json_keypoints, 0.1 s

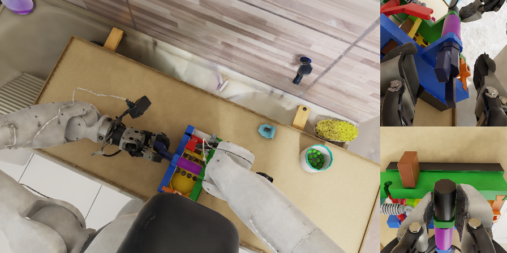R 269 -40 135, 0 1 -100, -100 -1 0, 22. L 276 122 126, 6 -100 -1, -65 -5 76, 56. Camera 189 1 1060, 19 8 -98, 40 -91 0
{"right": {"points": [268.6, -40.2, 254.9, 289.7, -39.4, 134.9, 247.7, -39.8, 134.9]}, "left": {"points": [268.9, 241.9, 126.7, 251.4, 120.4, 154.7, 301.1, 123.8, 97.1]}}

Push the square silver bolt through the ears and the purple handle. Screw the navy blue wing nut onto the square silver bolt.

{"right": {"points": [268.5, -40.1, 255.0, 287.3, -39.2, 135.0, 249.8, -39.6, 135.0]}, "left": {"points": [267.1, 243.8, 127.5, 264.3, 123.5, 142.0, 281.5, 124.4, 111.9]}}
